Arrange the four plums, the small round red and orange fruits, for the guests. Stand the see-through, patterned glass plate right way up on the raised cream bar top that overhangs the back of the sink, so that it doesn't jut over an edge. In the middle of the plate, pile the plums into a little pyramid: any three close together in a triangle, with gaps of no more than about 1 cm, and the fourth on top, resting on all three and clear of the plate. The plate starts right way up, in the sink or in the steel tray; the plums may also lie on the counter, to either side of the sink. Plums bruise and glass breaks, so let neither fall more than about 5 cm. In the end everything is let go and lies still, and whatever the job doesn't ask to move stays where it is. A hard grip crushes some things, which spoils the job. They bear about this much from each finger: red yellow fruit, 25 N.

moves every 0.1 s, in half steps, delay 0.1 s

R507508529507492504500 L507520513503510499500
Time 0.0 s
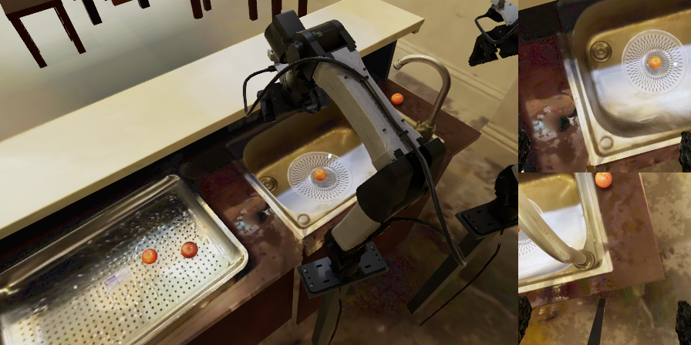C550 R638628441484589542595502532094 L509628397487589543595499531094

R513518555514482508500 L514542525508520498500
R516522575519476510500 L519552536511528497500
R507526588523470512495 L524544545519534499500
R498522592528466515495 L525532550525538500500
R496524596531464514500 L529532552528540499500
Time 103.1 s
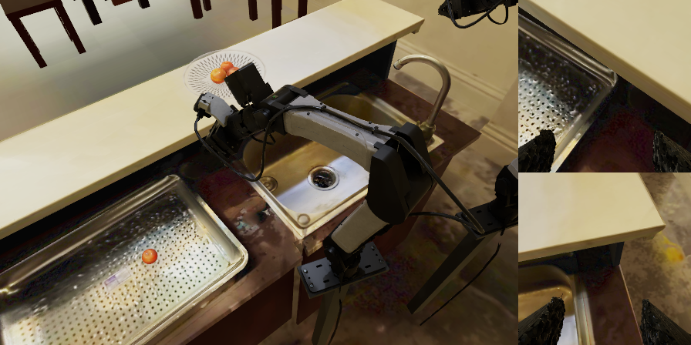C550 R623614481473559576594500533051 L460643389426563522529500596063

L465510451511500513500
L464510453510500515500
L463508455510500515500
L476490478510502515500
L473490479509502516500
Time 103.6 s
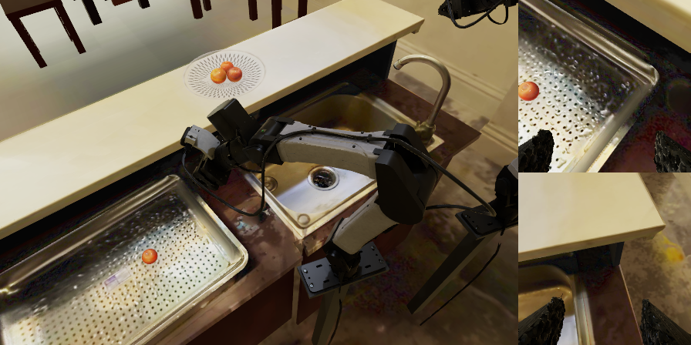C550 R623614481473559576594500533051 L453653375425564517522501598064

L470498472509502516500
L463516455506500515500
L473504470507500513500
L468504478506502515506
L463512476506502515506
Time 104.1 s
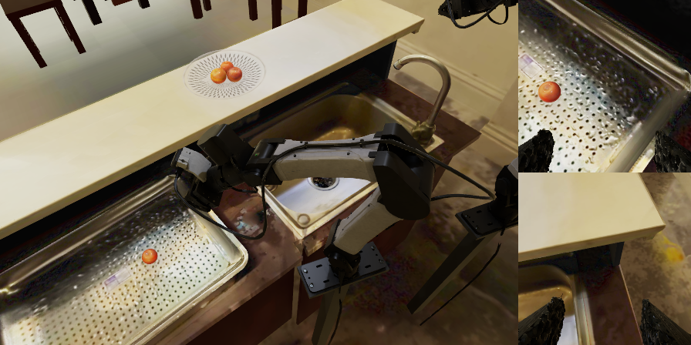C550 R623614481473559576594500533051 L448659366422561514518500598066

L456532460503500511500
L468520471504500509500
L468514478503502511500
L465514477505502512500
L459532462503500511500
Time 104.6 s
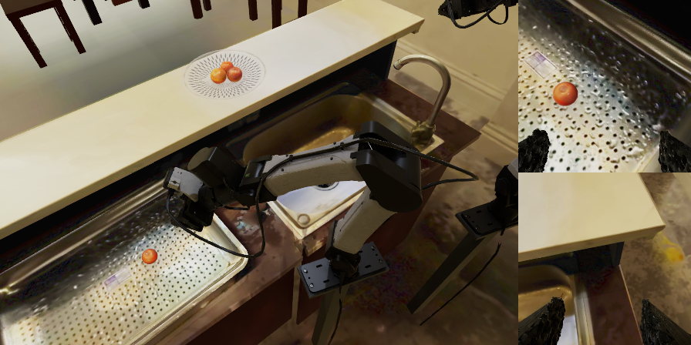C550 R623614481473559576594500533051 L442667357421561511514501599070

L468526471502500508500
L468524478503502511500
L461522479503502511500
L458534468503500511500
L466528475502500508500
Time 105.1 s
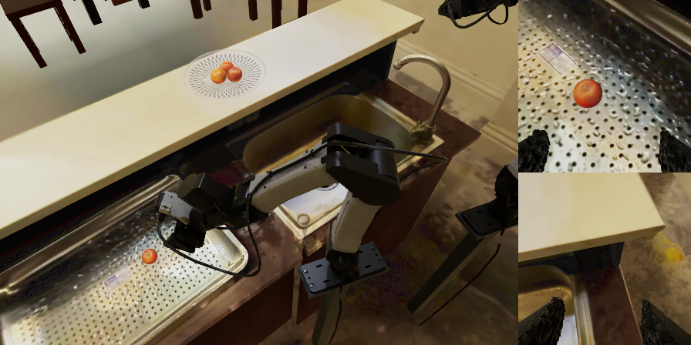C550 R623614481473559576594500533051 L436677348422562507510501599070

L468518492503502511500
L465508506503504511500
L466510509503504511500
L468506505503504511500
L468492505504504514500
